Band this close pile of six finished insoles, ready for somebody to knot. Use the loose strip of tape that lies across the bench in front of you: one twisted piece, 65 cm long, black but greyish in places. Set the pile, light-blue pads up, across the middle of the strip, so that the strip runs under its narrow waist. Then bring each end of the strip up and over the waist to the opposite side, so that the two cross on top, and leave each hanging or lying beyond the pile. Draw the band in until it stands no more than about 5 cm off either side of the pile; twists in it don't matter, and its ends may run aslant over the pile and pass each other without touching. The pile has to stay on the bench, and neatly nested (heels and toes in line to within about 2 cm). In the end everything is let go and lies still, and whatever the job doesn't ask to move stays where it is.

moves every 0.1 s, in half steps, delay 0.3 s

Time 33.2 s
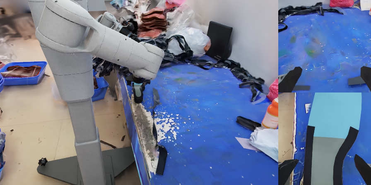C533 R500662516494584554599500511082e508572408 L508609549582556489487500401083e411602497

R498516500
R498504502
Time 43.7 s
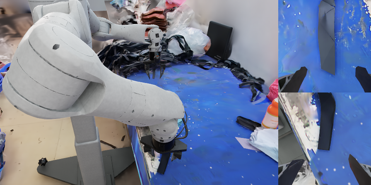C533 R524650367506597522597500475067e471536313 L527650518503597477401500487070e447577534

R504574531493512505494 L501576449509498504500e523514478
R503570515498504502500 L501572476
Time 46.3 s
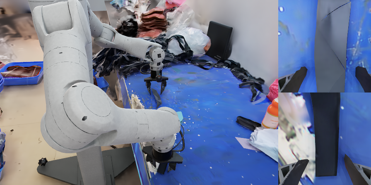C533 R525673373505599513593500464055e474562320 L529674508502599486401500484070e452584526

R498500500500500500460 L500500500500500500460
R498500500500500500460 L500500500500500500460
R500500500500500500460 L500500500500500500460
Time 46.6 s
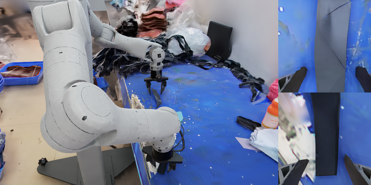C533 R524673373505599513593500464055e474562319 L529674508502599486401500484070e452584526

R500500500500500500469 L500500500500500500464
R500500500500500500469 L500500500500500500467
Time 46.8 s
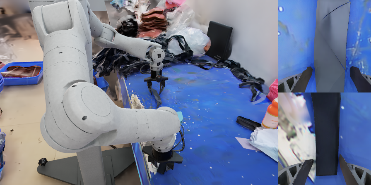C533 R524673373505599513593501464036e474562319 L528674508502599486401500484046e452584526

R500500500500500500469 L500500500500500500467
L500500500500500500467
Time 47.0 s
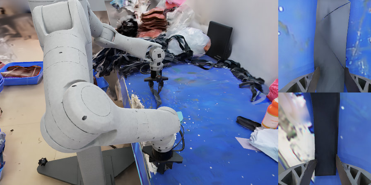C533 R524673373505599513593501464031e474562319 L528674508502599486401500484033e452584526

hold
hold
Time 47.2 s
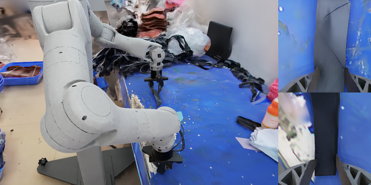C533 R524673373505599513593500464031e474562319 L528674508502599486401500484033e452584526

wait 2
R502492502496494501490 L500488498
R505486507491488502490 L501476496
R518464520482472506490 L503470497
R525448526474460509490 L505468497
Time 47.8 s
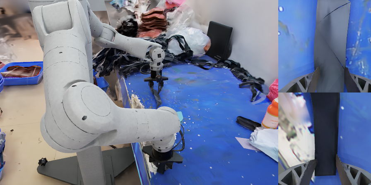C533 R524673373504599512594501465031e474562320 L528673508502599486401500484033e452583526

R543430538469450500490 L504478499
R546424543467440493490 L502490500
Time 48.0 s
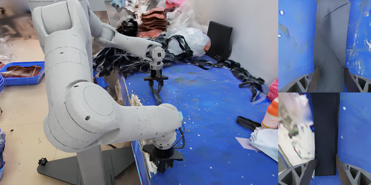C533 R524671373501600507596501472031e476563321 L528671508502599486401499484033e452583526

R546424551470438479490 L500496502e501486513
R543426548472440469490 L500496502e503484513
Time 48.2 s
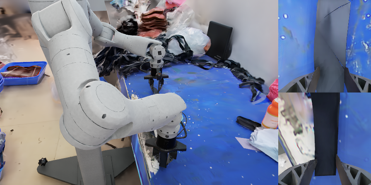C533 R527665375498600496599502488031e483563324 L528669507502599486401499484033e452582527

R532434550476440468490 L503496507
R533436554478438467490 L504496501
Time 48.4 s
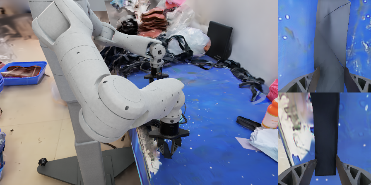C533 R532657379505598483599497510031e490562328 L528668507502599486401499484033e452582528

R526444559478438469490
R521450564480438467490e524500523
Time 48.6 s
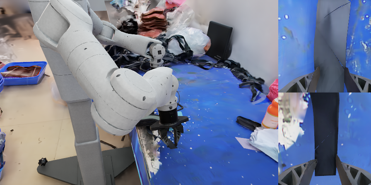C533 R536650384521595476594488532031e495560331 L528668508502599486401499484033e452581529

R516456567482436468490e513506517
R508464569482436470490
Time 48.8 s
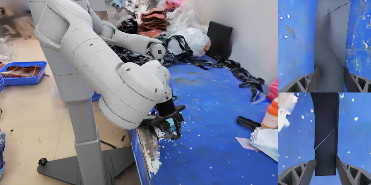C533 R540644389538589475582480554031e499558333 L529668508502599486401500484033e452581529

R508466577479436473490 Le504486511
R508466588476436477490 Le504486511
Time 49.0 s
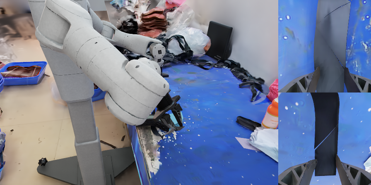C533 R543638396555581479564475573031e501558335 L529668507502599486401499484033e452580529

R505470603471436484490 L501498506
R500478613465438491490
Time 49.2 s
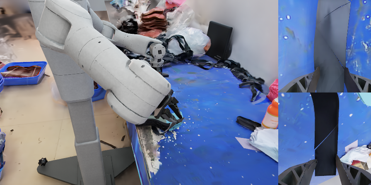C533 R544634404568573489541475588031e503558337 L529668507502599485401500484033e453580529

R498488614467436493490e535506559
R493500609468436497490e526502549
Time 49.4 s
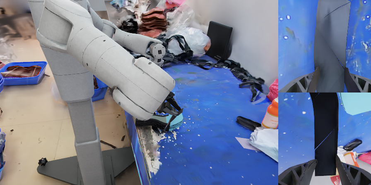C533 R545631414575567499517482597031e506558341 L529668508502599486401500484033e453579530

R483520597469438504490
R480528592472436508490
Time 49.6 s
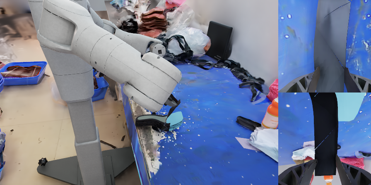C533 R544629426576565509493495600031e510559348 L529668508502599486401500484033e453579530

R481542568466448513490
R487546552462460514490
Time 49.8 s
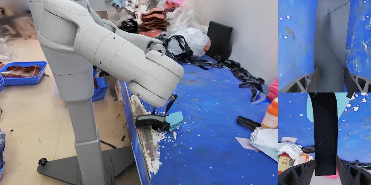C533 R542630437572567519469506595031e513559352 L529668507502599486401500484033e453579530

R488552545459466518490 Le503490507
R492554535457472519490 Le502488509
